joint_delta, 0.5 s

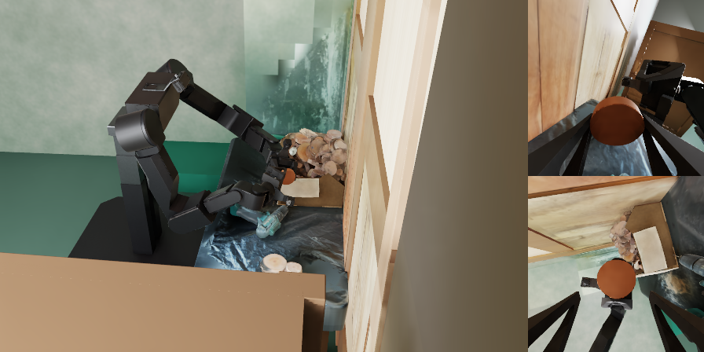R joints -18 -3 -8 -107 -73 -46 82, 447 -83 260, 41 90 -17, -22 -8 -97, 89. L joints 40 -27 -60 84 65 -24 -3, 466 -39 248, 34 -94 4, -90 -31 31, 61. Camera 546 -1549 1284, -9 82 -56, 99 11 0

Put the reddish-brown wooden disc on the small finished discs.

R498502501505501503498499 L497498506504505501498487
